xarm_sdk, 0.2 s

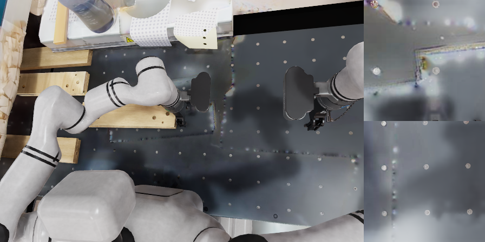R 289 -370 101, 0 7 -100, 100 0 0, 61. L 304 -14 19, 0 7 -100, -100 1 0, 49. Camera 140 -215 752, 18 27 -95, 5 -96 -26
right.set_servo_cartesian([289.3, -369.9, 101.5, -179.8, -4.1, 89.8])
right.set_gripper_position(837)
left.set_servo_cartesian([303.7, -13.9, 18.7, 180.0, 3.9, -90.4])
left.set_gripper_position(674)

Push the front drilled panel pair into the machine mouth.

right.set_servo_cartesian([289.1, -369.8, 101.3, -179.8, -4.1, 89.8])
right.set_gripper_position(845)
left.set_servo_cartesian([304.6, 4.7, 17.7, 180.2, 4.0, -90.2])
left.set_gripper_position(689)
